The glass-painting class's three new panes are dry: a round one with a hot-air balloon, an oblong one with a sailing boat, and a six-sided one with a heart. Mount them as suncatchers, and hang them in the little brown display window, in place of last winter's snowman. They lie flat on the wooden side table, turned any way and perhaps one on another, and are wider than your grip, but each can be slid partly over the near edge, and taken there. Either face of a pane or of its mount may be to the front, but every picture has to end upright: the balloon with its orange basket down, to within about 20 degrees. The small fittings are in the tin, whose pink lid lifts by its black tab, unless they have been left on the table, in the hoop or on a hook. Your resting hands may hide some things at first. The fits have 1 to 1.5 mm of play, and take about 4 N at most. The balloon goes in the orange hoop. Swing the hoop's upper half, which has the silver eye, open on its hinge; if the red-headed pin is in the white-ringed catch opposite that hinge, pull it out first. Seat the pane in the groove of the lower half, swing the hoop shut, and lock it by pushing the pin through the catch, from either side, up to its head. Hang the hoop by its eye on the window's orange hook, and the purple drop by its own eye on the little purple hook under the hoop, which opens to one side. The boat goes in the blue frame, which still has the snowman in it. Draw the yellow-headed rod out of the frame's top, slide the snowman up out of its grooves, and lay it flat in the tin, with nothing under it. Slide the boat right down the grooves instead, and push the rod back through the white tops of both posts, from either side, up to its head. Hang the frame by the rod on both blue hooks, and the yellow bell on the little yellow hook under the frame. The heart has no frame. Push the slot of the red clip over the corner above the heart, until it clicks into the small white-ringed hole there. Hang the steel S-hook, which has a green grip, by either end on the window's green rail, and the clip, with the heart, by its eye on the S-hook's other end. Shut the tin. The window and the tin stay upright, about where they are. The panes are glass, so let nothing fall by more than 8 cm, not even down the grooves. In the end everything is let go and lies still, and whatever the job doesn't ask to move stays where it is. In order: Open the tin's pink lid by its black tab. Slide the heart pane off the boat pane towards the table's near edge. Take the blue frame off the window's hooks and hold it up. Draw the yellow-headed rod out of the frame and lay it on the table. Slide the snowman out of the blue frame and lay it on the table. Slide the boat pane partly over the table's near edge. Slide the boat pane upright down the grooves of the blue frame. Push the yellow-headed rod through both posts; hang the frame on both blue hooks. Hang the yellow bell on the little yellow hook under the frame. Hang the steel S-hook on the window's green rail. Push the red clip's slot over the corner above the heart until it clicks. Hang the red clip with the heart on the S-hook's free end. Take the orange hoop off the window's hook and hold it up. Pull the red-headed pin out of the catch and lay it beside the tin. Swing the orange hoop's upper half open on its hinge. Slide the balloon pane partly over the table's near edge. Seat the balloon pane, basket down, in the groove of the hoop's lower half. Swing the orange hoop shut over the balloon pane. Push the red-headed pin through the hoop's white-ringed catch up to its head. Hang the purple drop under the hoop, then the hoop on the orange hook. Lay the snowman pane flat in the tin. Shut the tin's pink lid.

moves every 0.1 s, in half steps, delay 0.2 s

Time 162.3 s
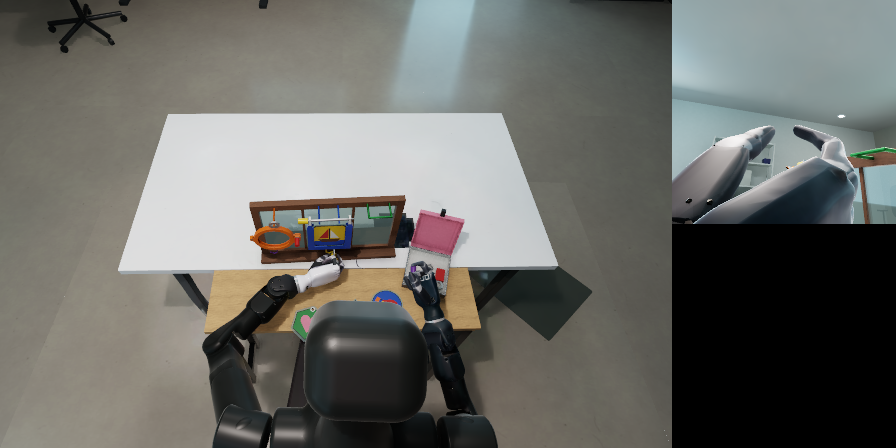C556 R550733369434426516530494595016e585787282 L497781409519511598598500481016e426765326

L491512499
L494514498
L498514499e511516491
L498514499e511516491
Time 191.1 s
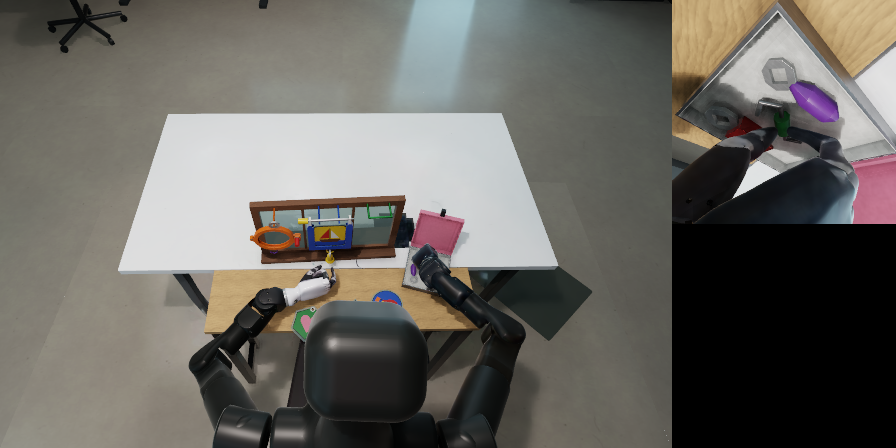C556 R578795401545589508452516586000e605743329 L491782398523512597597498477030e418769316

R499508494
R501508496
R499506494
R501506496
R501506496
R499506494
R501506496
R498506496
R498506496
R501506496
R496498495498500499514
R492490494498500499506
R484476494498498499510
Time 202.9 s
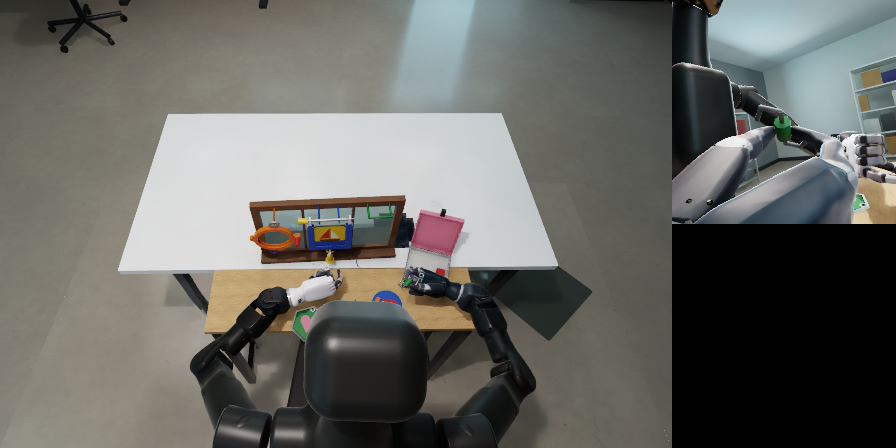C556 R550748366426445461444518581012e612761306 L498776393529526592595478476031e420770316

R504480483487496537493 L556458463470508473500e507492514
R501486481485492538493 L557460461472508477500
R505490482483492539493e484524485 L556452463473508475500
R508492484482494538493e485522483 L559452462473510472500
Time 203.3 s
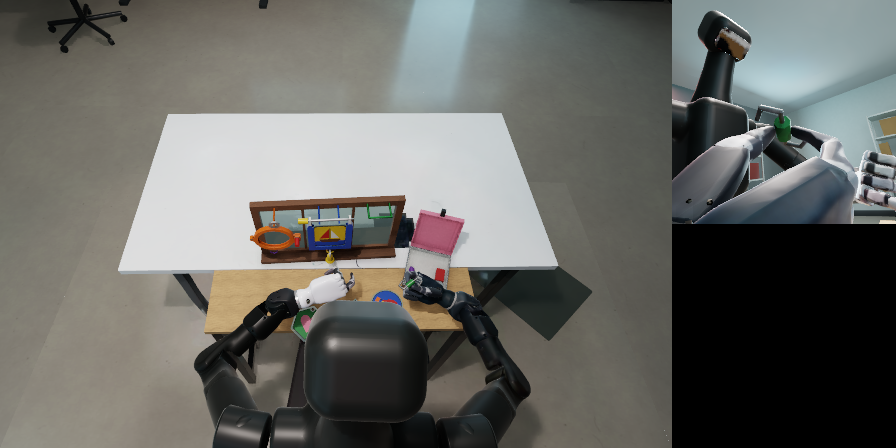C556 R551743363443425465439510578012e609766303 L508770386538539584588456481031e422771317

R515492488485496538493 L557452461471508471500e519496518
R519490489483496539493 L556454463471508471500e518494519
R517500489483494539493 L557456461474510473496
R518502491483496539493e482524481 L556454463473508472500
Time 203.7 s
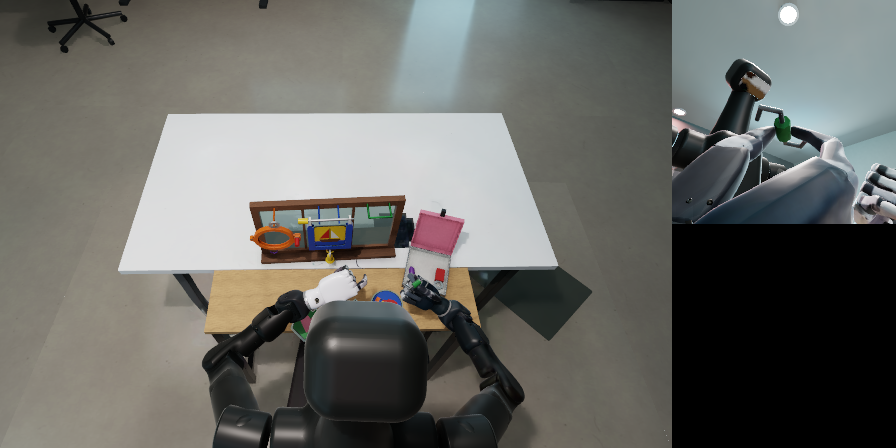C556 R555740362467410473435501576012e606770300 L518762378551547572576436488031e427773319

R522506493483496539493e482520481 L560452460471508471500
R524506492485496538493 L557452461471508471500e547514505
R530506494485498538493 L557454461471506471500e549516502
R527510492483498539493 L558456459473508472500
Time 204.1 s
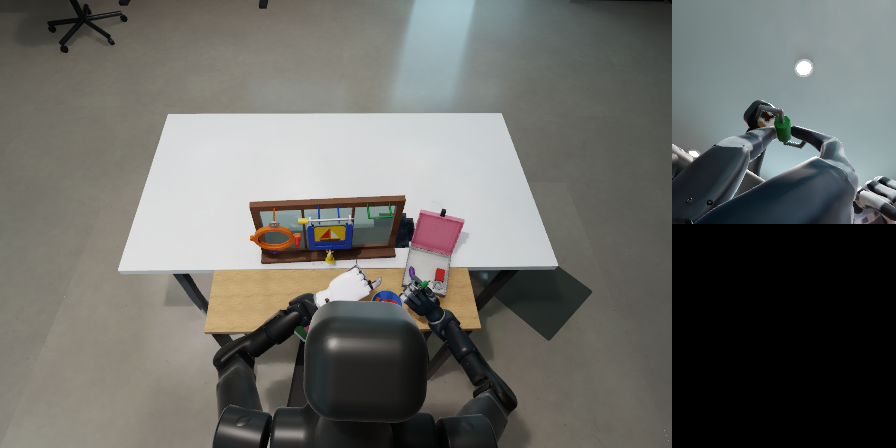C556 R561740361493402483435492575012e602774296 L529753372563549560562421500031e435775320

R513510492491498525493 L560454456471510471500
R497508493496496509493 L556456458469508470500
R494504498e507494504 L551458462470506473500
R497502498e510492507 L545464468475506476500
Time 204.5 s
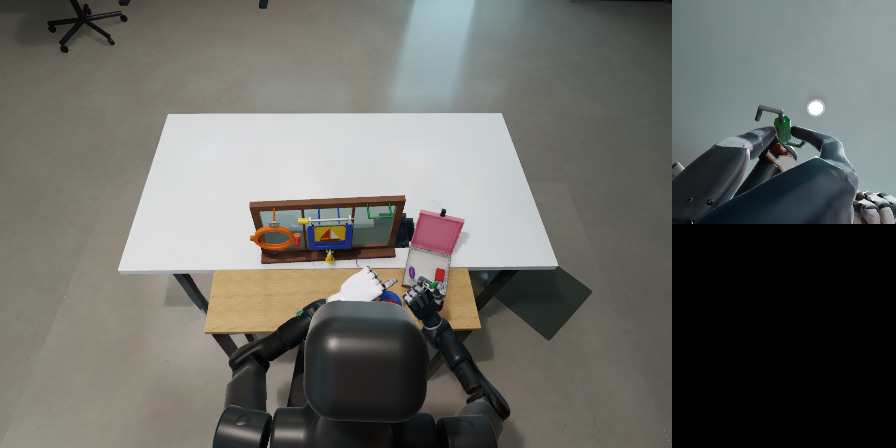C556 R565741360509401490436486576012e600778293 L539746365574548547547413514031e445778319

L538468472482506481500
R504492501 L521482483489504488500
L516484487489502491500
R497502498 L517486489489502491500
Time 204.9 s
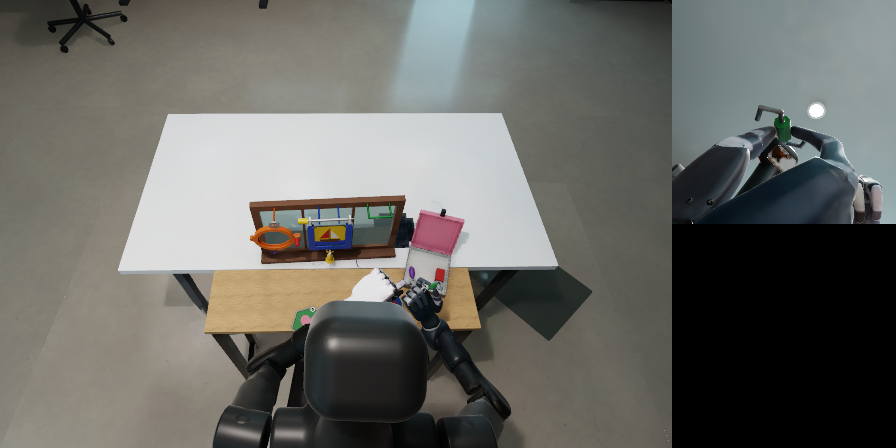C556 R565741360511401490436486576012e600777293 L547741359581543538537410523031e455781316

R498500499 L519484486489504491500
L516486487491502492500e534510482
L514488490491502492500e533512479
L512490489493502493500
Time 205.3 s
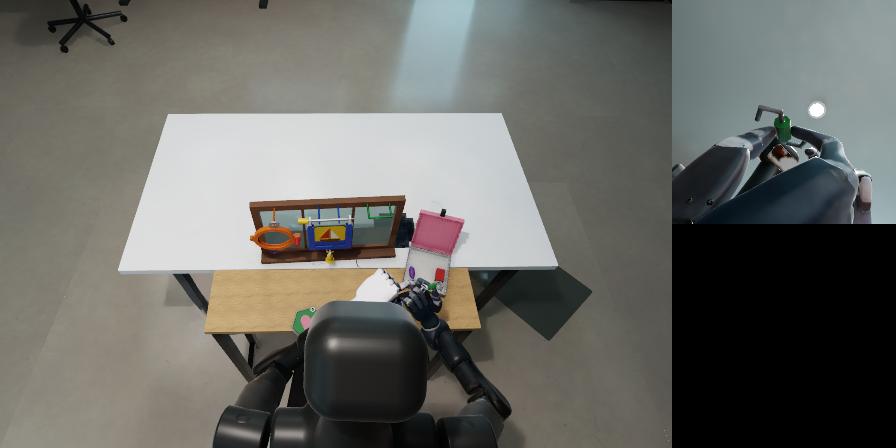C556 R564741360510401490435486575012e600777293 L549739358584542535533410529031e459782315

L512490489493502493500
L513490492493502493500
L509492494496502495500
L504496498
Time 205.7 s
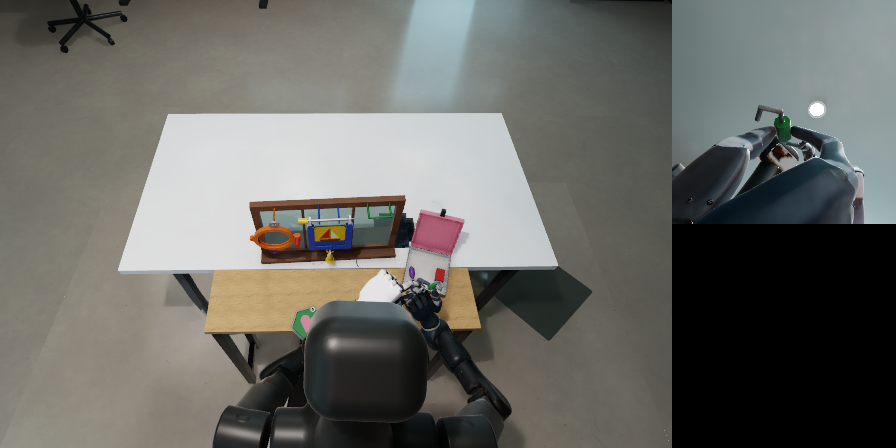C556 R564741360510401490435486575012e600777294 L551737356586539532529410532031e463783312

hold
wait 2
L518510509492504497500
L531518518489508495500
L528514516492506497500
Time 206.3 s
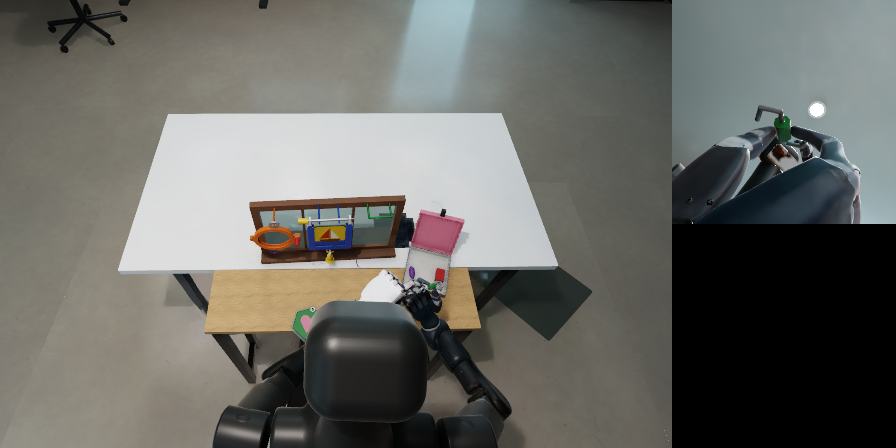C556 R564741360510401490435486575012e600777294 L553737356587539530528410535031e465783312

L523506513495506497500
L522504510495506497500
L523508513497506498500
L516500506e501490517
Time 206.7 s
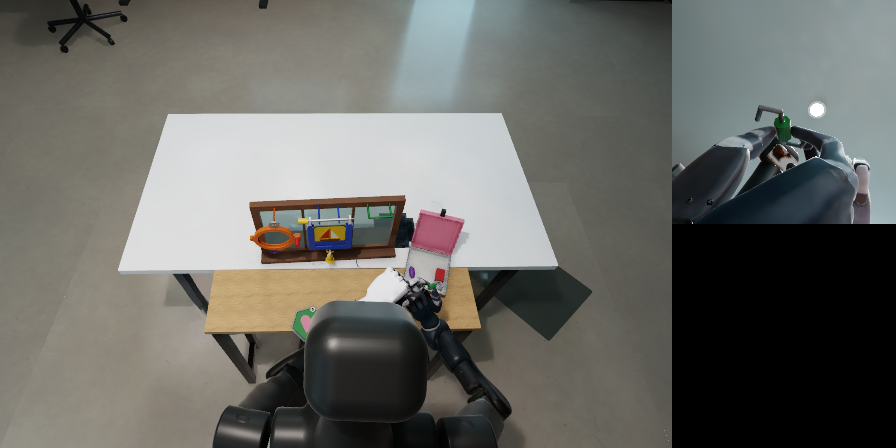C556 R564741360510401490435486575012e600777294 L558741359589539524528413540031e467782313

L512498503e498490518
L513500502
L514504504500500500500
L515504503
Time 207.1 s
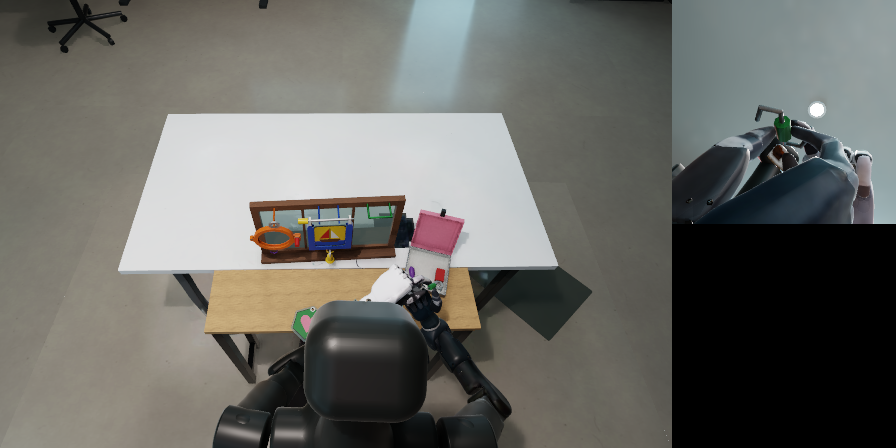C556 R564741360510401490435486575012e600777294 L560742360590538522527412540031e469781314

L517502499
L517502499e503490514
L510500499e497492515
L506498499
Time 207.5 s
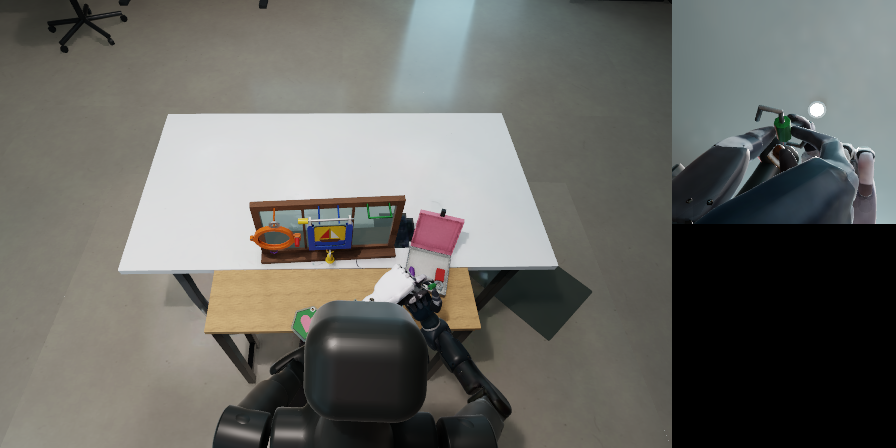C556 R564741360510401490435486575012e600777294 L563743361590538522527413541031e470780315

hold
hold
hold
hold
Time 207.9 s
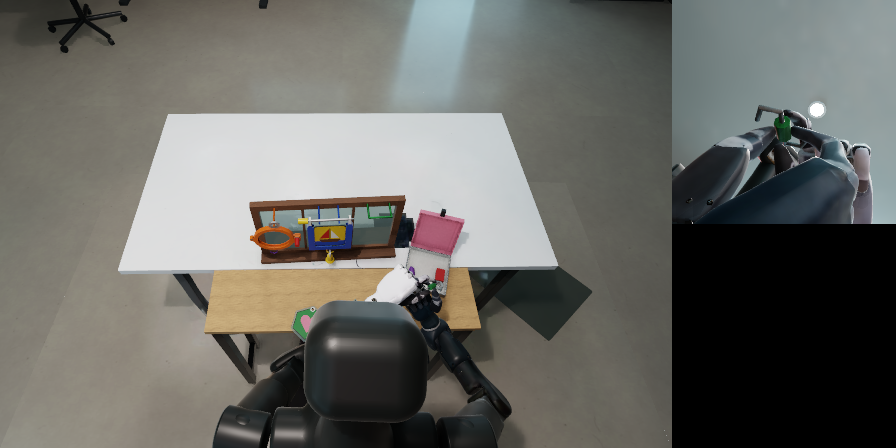C556 R564741360510401490435486575012e600777294 L563743361590538522527412540031e470780316

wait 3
L499500497500500500494
L501498496500500500494
L501500496
hold
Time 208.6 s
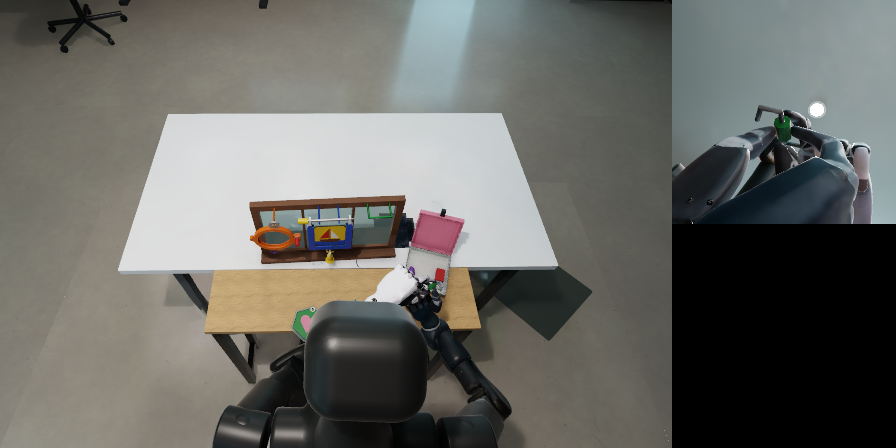C556 R564741360510401490435486575012e600777294 L563743361590538522527412540027e470779316

L501500498499500502476
L501500498499500502476
L501502498500502500492
L501502498500502500492
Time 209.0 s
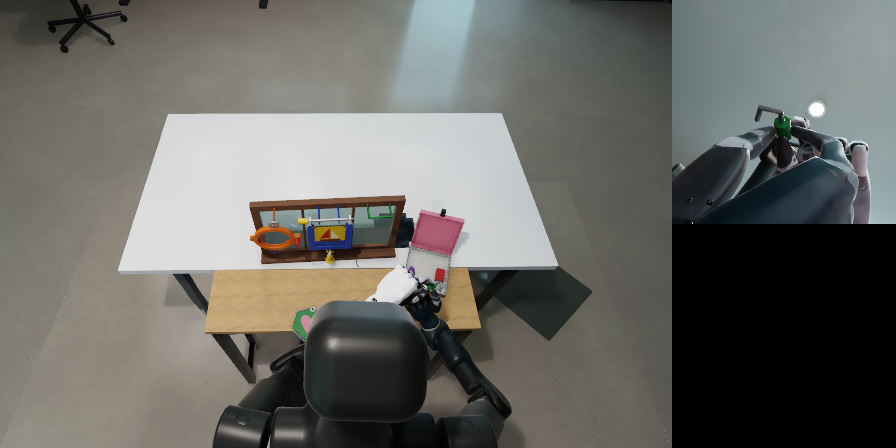C556 R564741360510401490435486575012e600777294 L563742361590538522527412540013e470779316

L501500498500500500492
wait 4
R500500500500502500519
R500500500500502500519
R501500498500500500512
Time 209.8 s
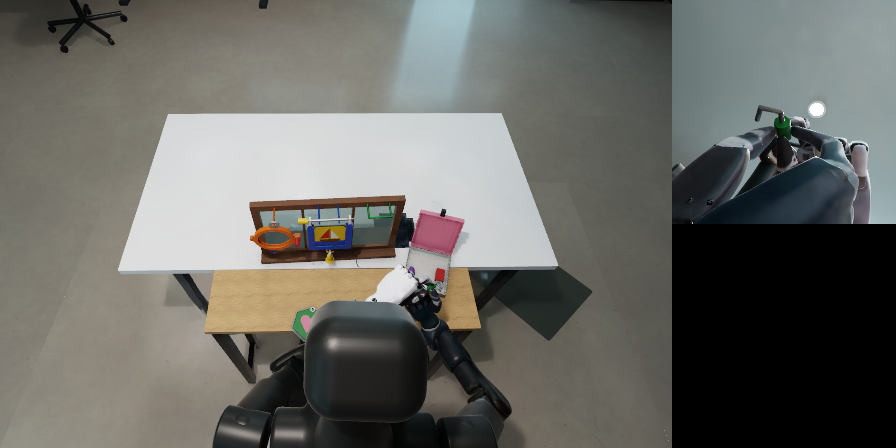C556 R564741360510401490435486575013e600777294 L563742361590538522527412540013e470779316

R497502498
hold
hold
hold
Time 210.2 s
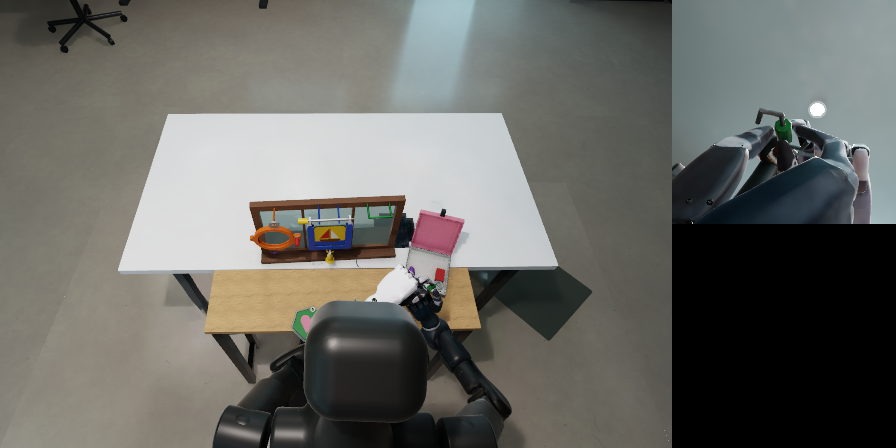C556 R564741360510401490436485575020e600777294 L563742361590538522527412540013e470779316

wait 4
R499518502
R498532503
R497528505
R494522506
R493522503
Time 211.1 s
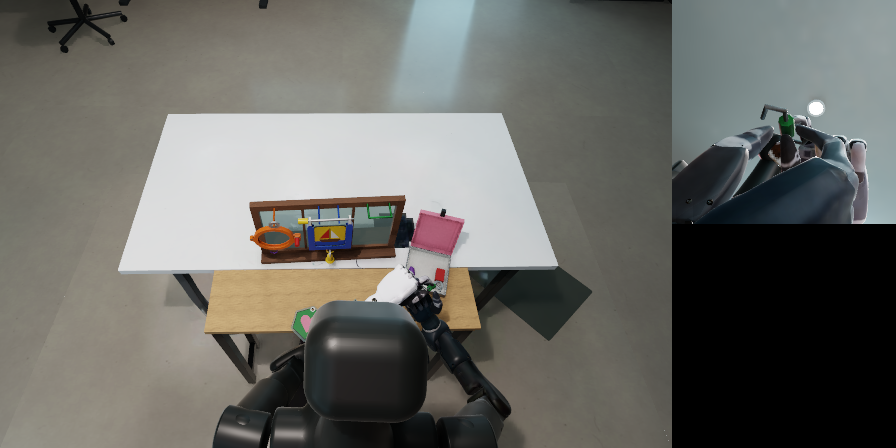C556 R564745360509401490436487576020e600777294 L563742361590538522527412540013e470779316

R494528506
R500500500500500500500
R500500500
R500502500
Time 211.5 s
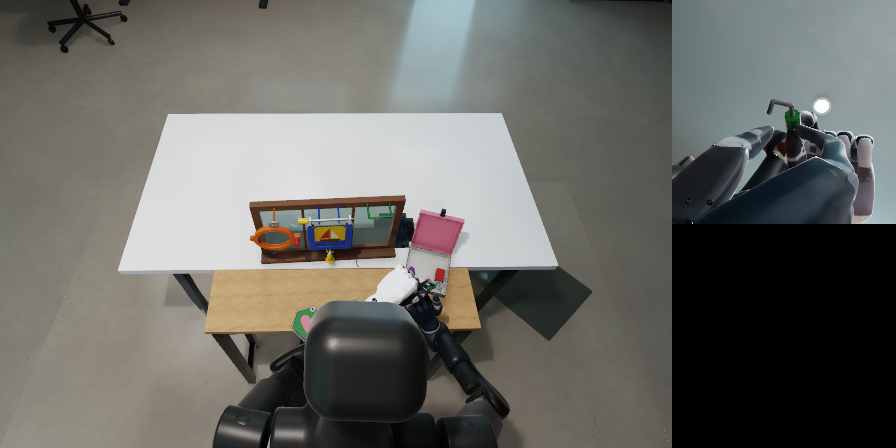C556 R565745358511401487435483574020e599778294 L563742361590538522527412540013e470779316

hold
hold
L502478497
L503456495
L498442503511498505492
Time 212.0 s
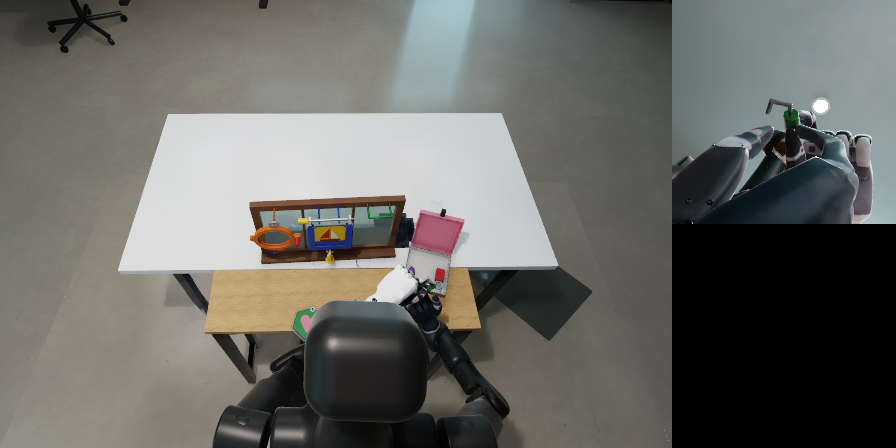C556 R565745358510401487435484574021e599778294 L563742360590539522528413540013e470779318

L493436514522494510492
L484454528531490515492
L476474537534488518492
L473488540536486519492
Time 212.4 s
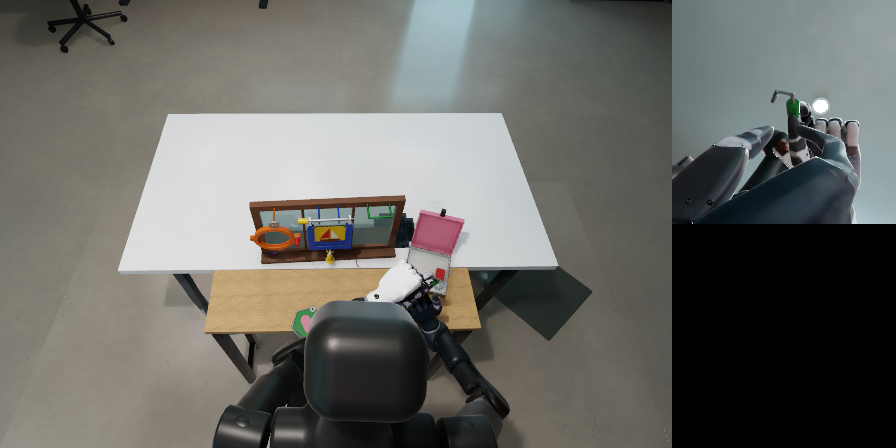C556 R565745358510401487435484574021e599778294 L563732362586541530532410531013e469775323

L475492538536488522492e471476529
L476492537534488520492e474476528
L475492538534488518492
L473492540536488519492
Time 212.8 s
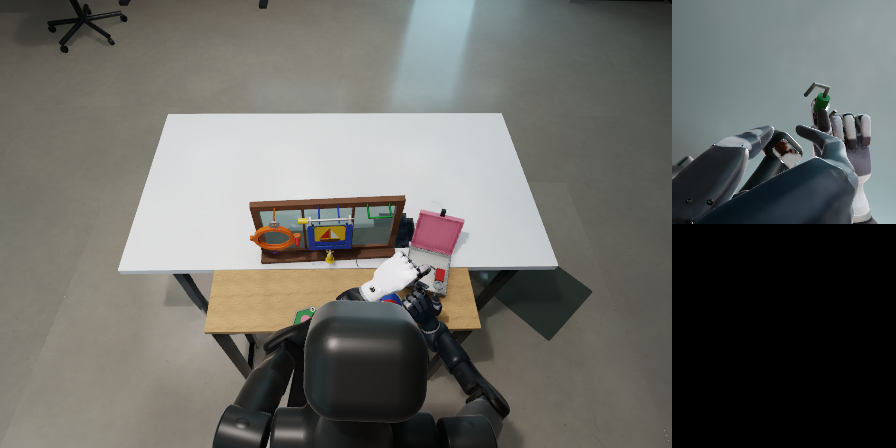C556 R565745358510401488435484575021e599778294 L558731369577543547542410512013e464770329

L475492538534488520492
L476492537534488520492
L476490537536488522492
L476492537536488522492
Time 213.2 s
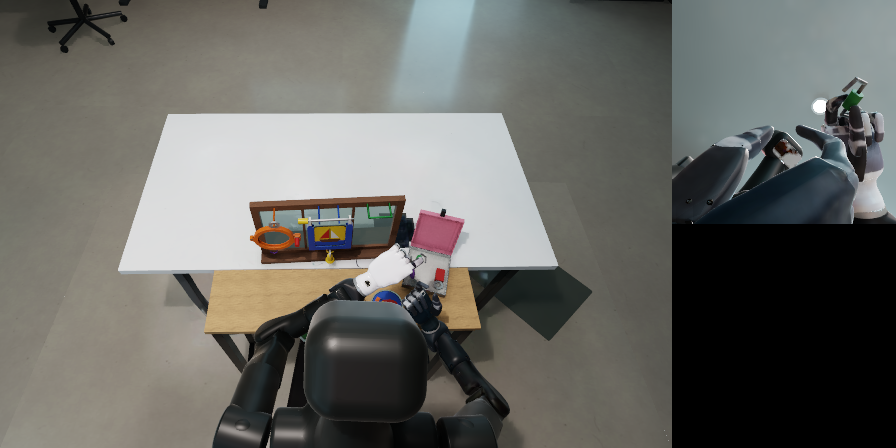C556 R565745358510401488435484575021e599778294 L552729377567539563553415496013e458764334

L476490537536488519492
L476492537536490519492
L476494537534490520492
L476494537534488520492
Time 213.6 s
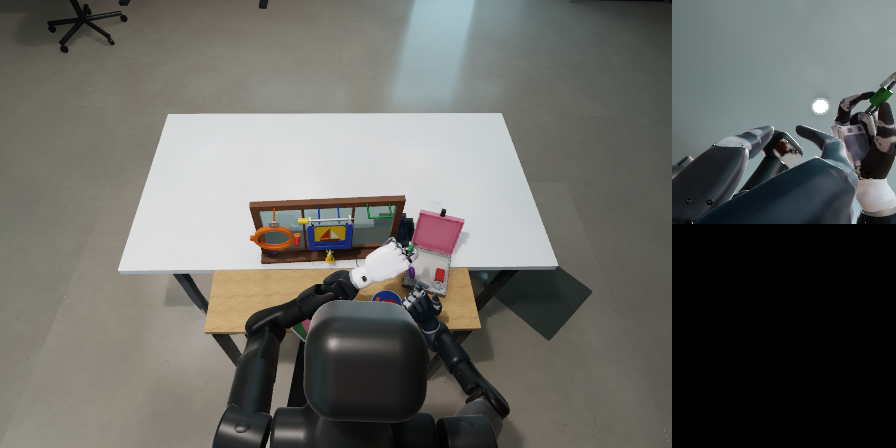C556 R565745358510401488435484575021e599778294 L548727384556530577565426481013e452759339

L476492537534488520492
L476492537533488519492
L475490538534488520492
L476490537534488520492
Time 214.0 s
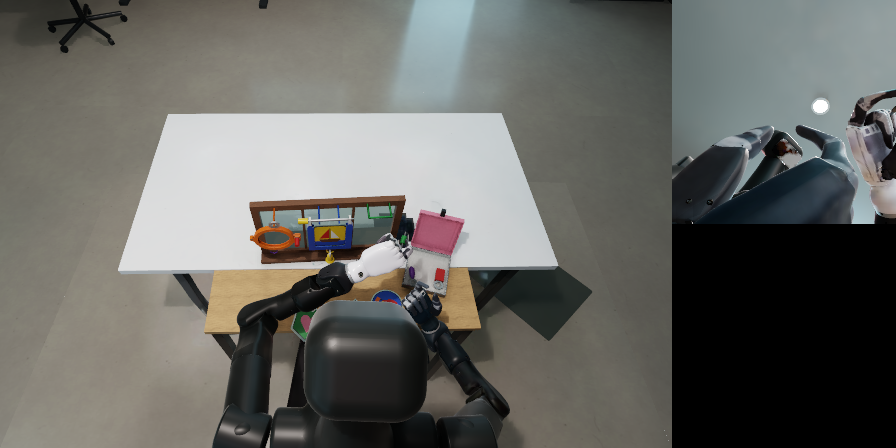C556 R565745358510401488435484575021e599778294 L543726391546517587576442471013e448753342

L475488538534488518492
L475488538534488518492
L475492538536486519492
L474490536536486519492
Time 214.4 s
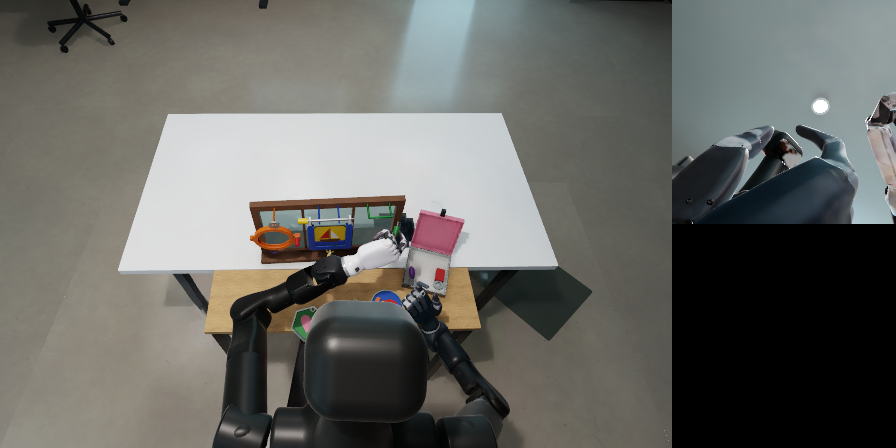C556 R565745358510401488435484575021e599778294 L538724397537501593585461466013e444748344

L474490536533488519492
L477490535529490517492
L479490532526490515492e495490504
L485492523521492512492e499498502
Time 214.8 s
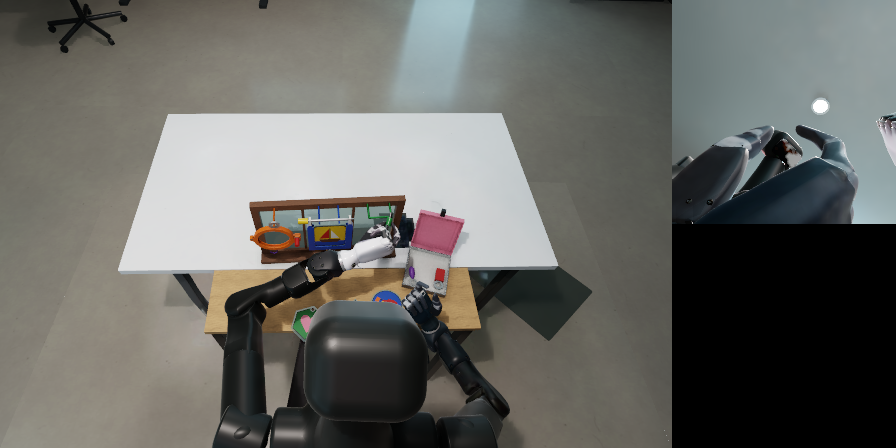C556 R565745358510401488435484575021e599778294 L534723404530484594592480467013e442744345

L490496515511496505492
L491498513509496504492
L491496513511496505492
L491496513513496506492
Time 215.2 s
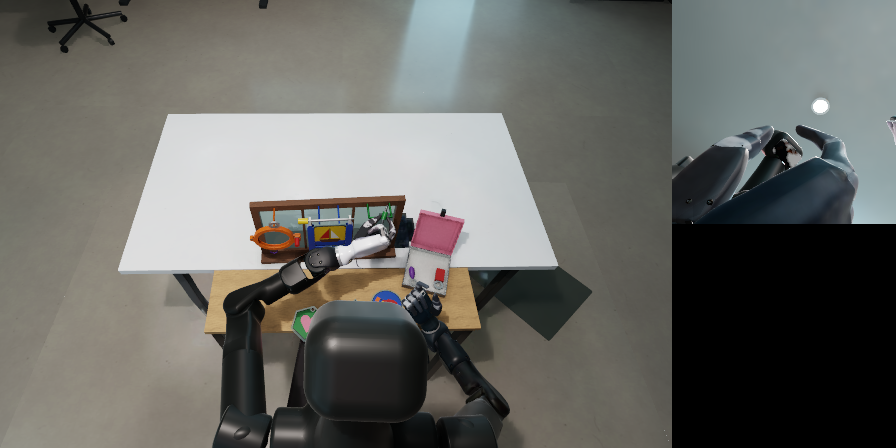C556 R565745358510401488435484575021e599778294 L532722407528475593595490469013e441743346

L491494513513496506492
L488494514513496506492
L491494511510496507492
L496496507505498503492e504508498
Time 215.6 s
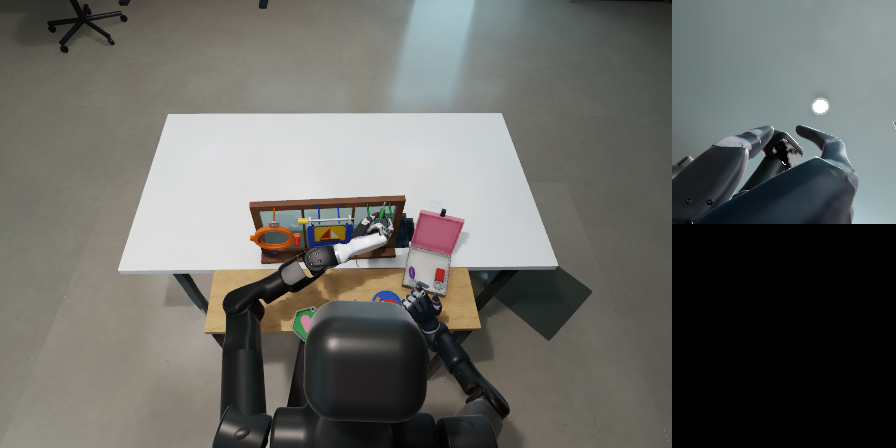C556 R565745358510401488435484575021e599778294 L530721409526469591596496471013e441742346

L498496503e505510496
L498496503
L500504500
hold
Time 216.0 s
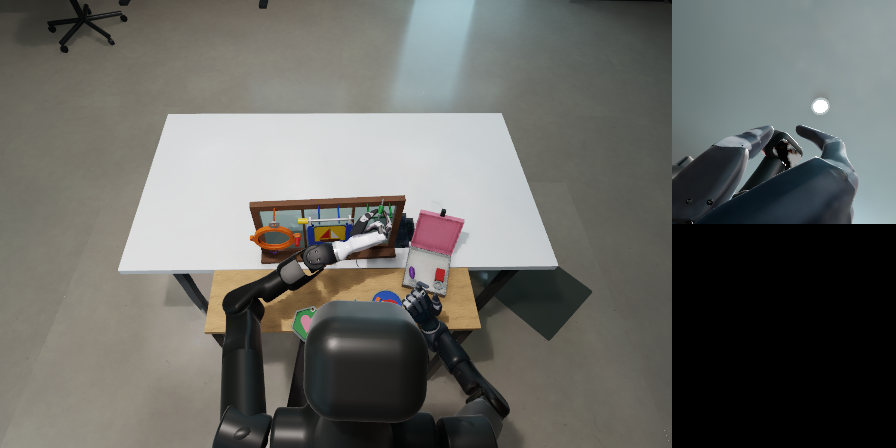C556 R565745358510401488435484575021e599778294 L529720410526466590596499472013e441742346

hold
hold
hold
hold
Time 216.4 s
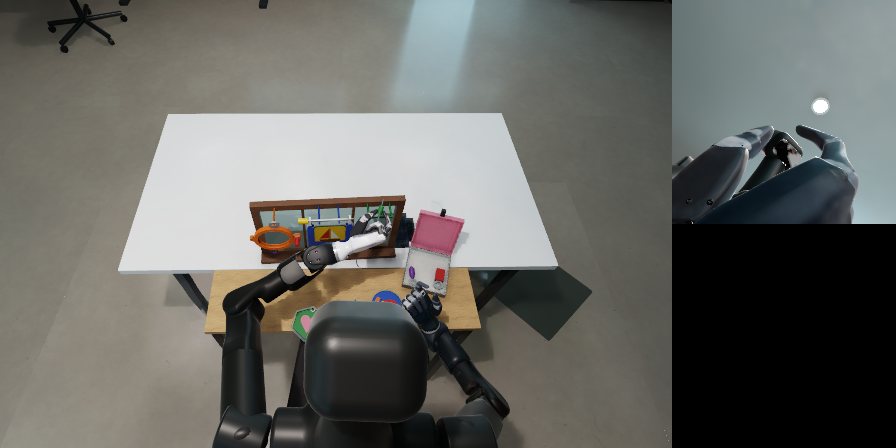C556 R565745358510401488435484575021e599778294 L529720410526466590596499472013e441743346

L501510496
L501516491
L501518491
L500516493
L500514493
L500512493
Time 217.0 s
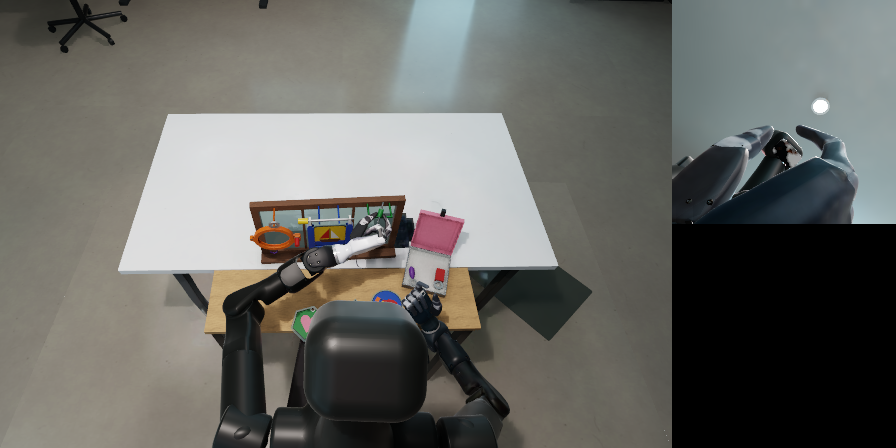C556 R565745358510401488435484575021e599778294 L529723409526467591596499472013e441744345

L501512496
L501514496
L499510497
L498504499
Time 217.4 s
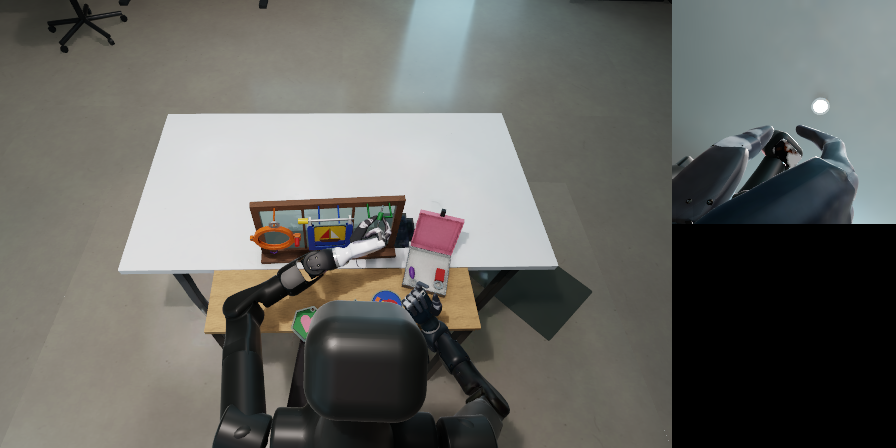C556 R565745358510401488435484575021e599778294 L529725407527467590596499471013e441746344

hold
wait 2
L500504500
L499510497
L499512497
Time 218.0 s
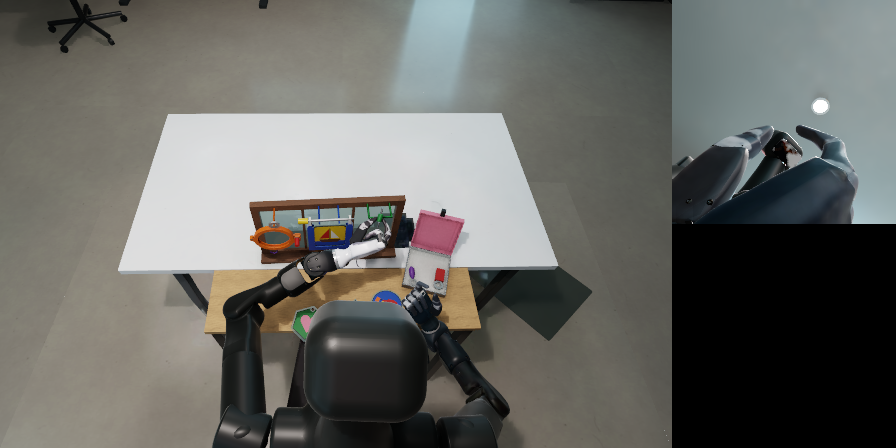C556 R565745358510401488435484575021e599778294 L529726407526467591596499472013e441747344

L501514496
L502512494
L501510496
L502510494
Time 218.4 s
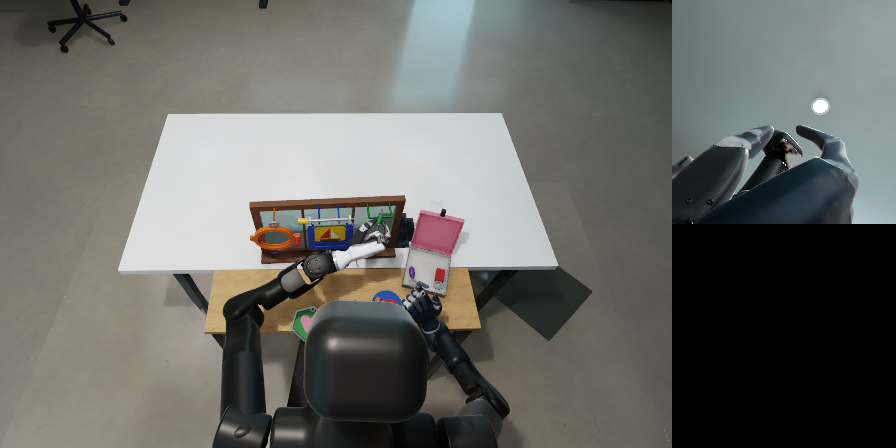C556 R565745358510401488435484575021e599778294 L529728407526467591596499472013e440748343

L501510491
L501512491
L502514494
L501508498
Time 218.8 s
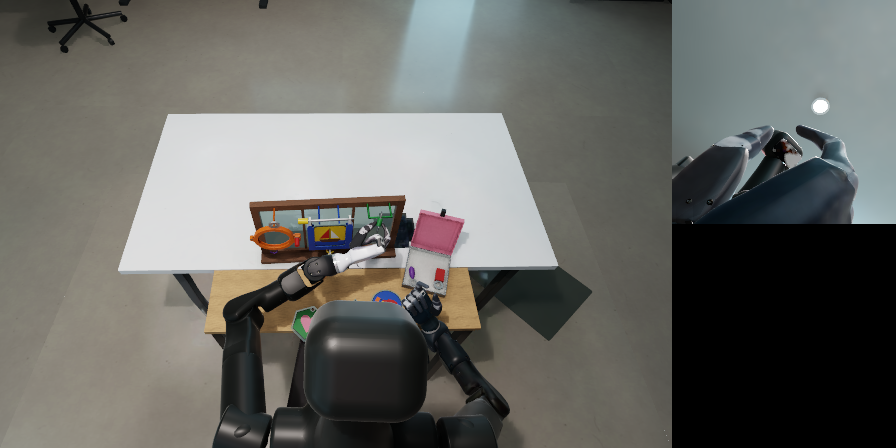C556 R565745358510401488435484575021e599778294 L529730406526467591596499472013e440749343

L501504498
hold
hold
L499500502500500500526
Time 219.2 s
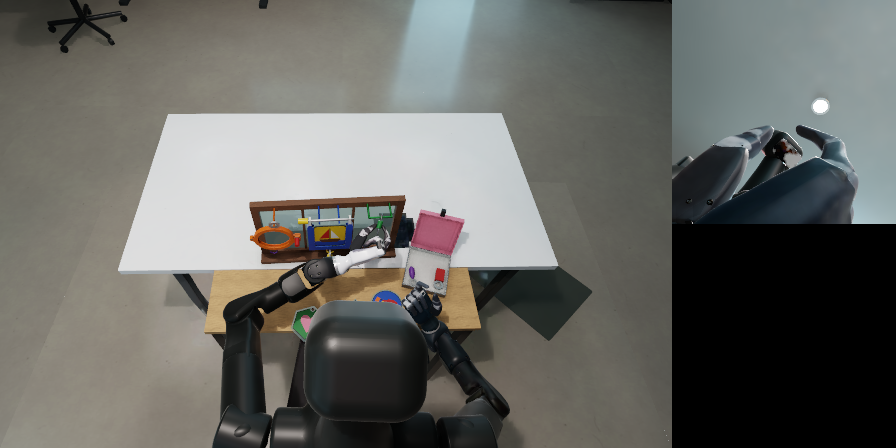C556 R565745358510401488435484575021e599778294 L530731405526467591596499472013e440750342

L500500500500500500526
L500500500500500500516
L500500500500500500505
hold
hold
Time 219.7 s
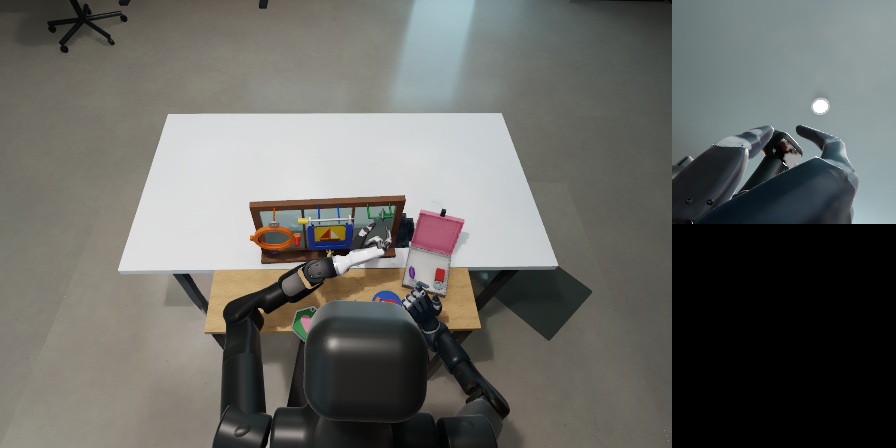C556 R565745358510401488435484575021e599778294 L530731405526467591596499472027e440750342

hold
hold
hold
hold
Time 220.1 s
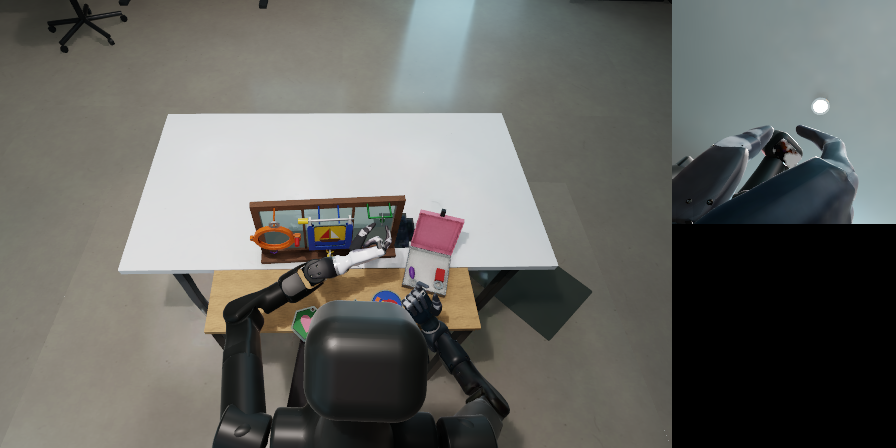C556 R565745358510401488435484575021e599778294 L530731405526467591596499472027e440750342

hold
hold
hold
hold
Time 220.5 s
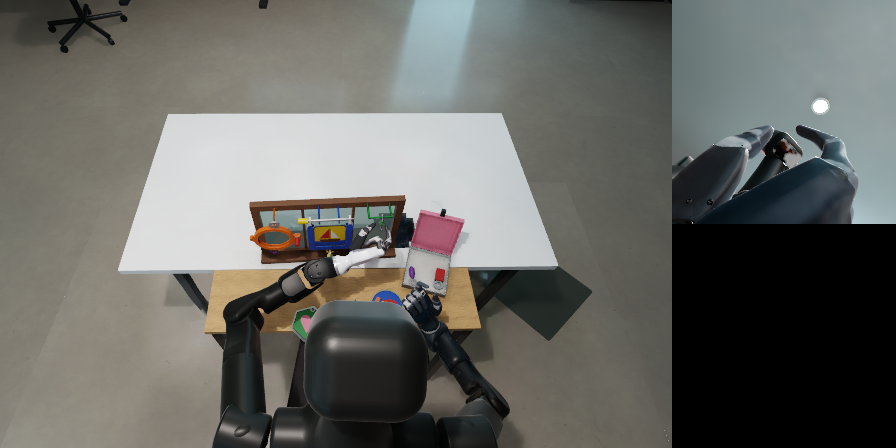C556 R565745358510401488435484575021e599778294 L530731405526467591596499472027e440750342

hold
hold
hold
hold
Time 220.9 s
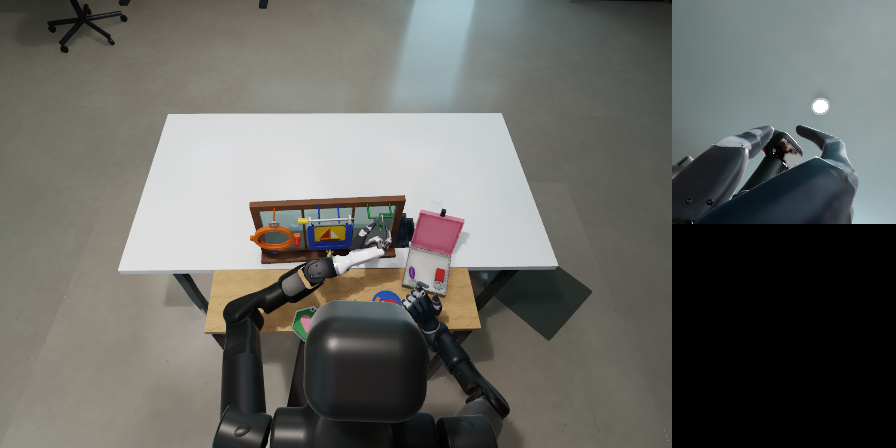C556 R565745358510401488435484575021e599778294 L530731405526467591596499472027e440750342

hold
hold
hold
hold
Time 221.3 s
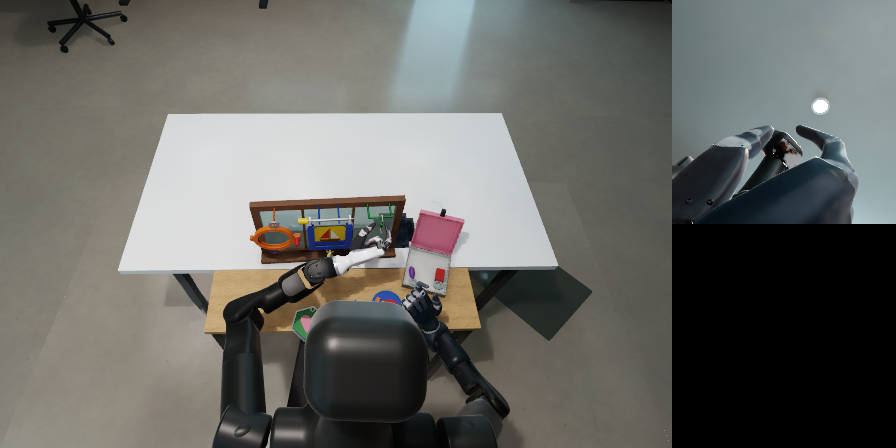C556 R565745358510401488435484575021e599778294 L530731405526467591596499472027e440750342

hold
hold
hold
hold
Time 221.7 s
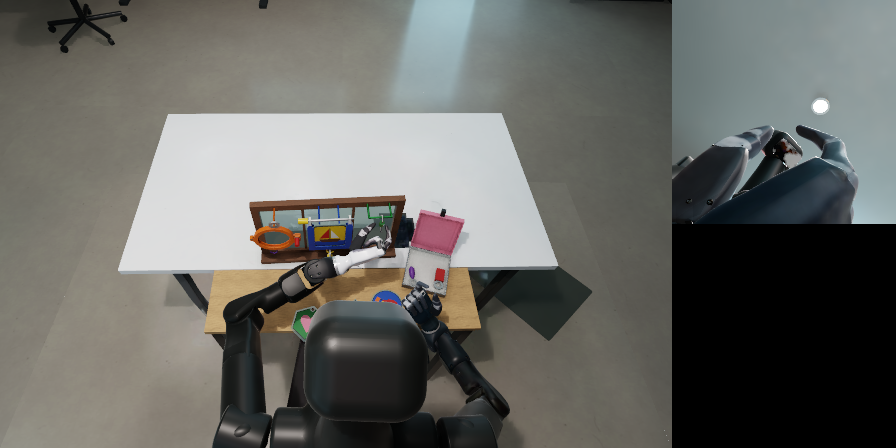C556 R565745358510401488435484575021e599778294 L530731405526467591596499472027e440750342

hold
hold
hold
hold
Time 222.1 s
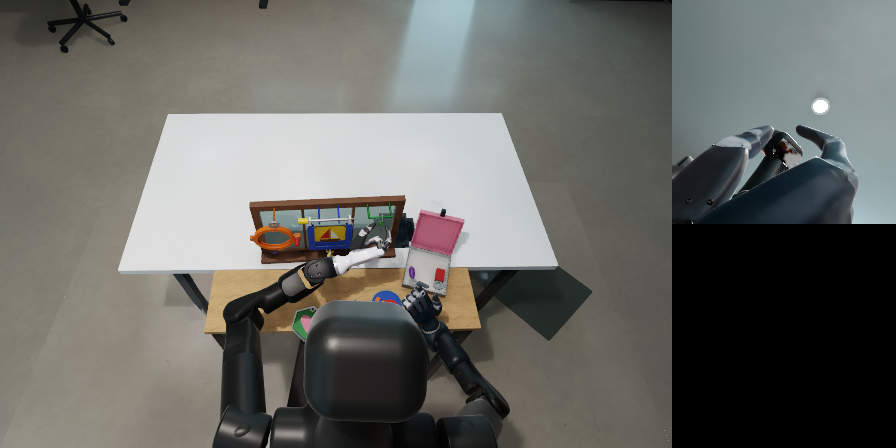C556 R565745358510401488435484575021e599778294 L530731405526467591596499472027e440750342

hold
hold
hold
hold
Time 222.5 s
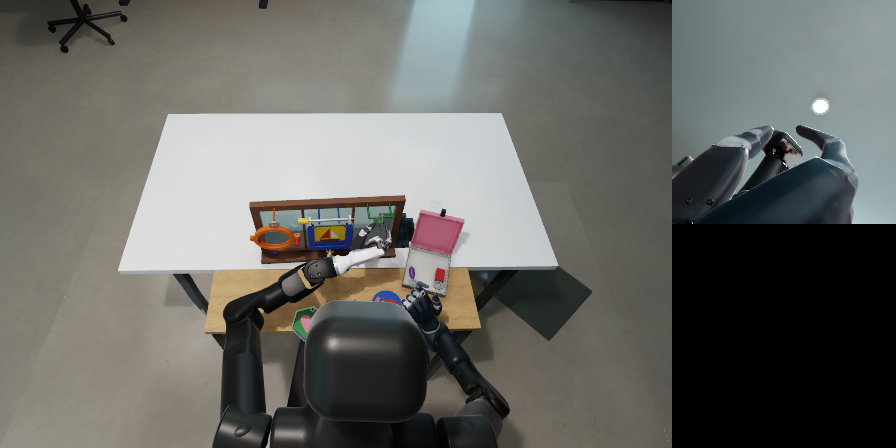C556 R565745358510401488435484575021e600777293 L530731405526467591596499472027e439751342

R498470492 L494508479
R497442483501500498500 L487516458
R489448481507498486510 L486530438492504497500
R480472487507500471510 L484542434483508496500
R483486496506502473507 L486536445483508496500
R479494498508500469507 L492532458477510492500
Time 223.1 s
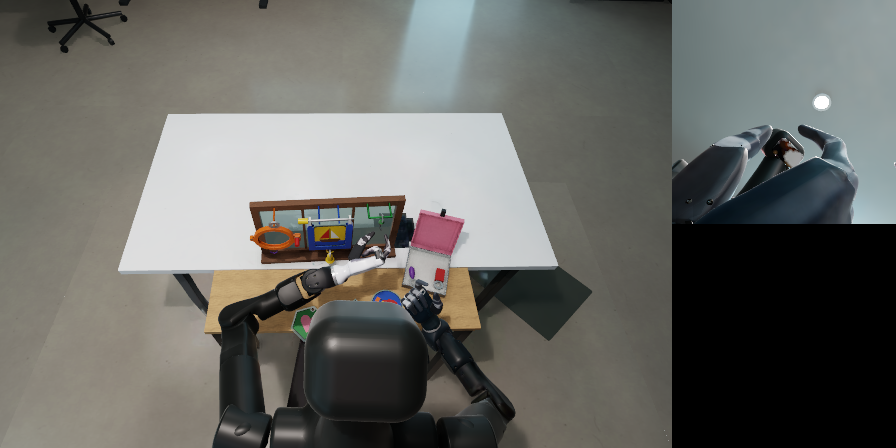C556 R561737356502401486433488574028e603776292 L528734395528469591595495469027e436754339

R470500502508500462506 L497530465470514487500
R470504506509502458508 L501528462467518485500
R476506508512502457507 L501522462467520485500
R478510507512502457508 L499518461467518485500
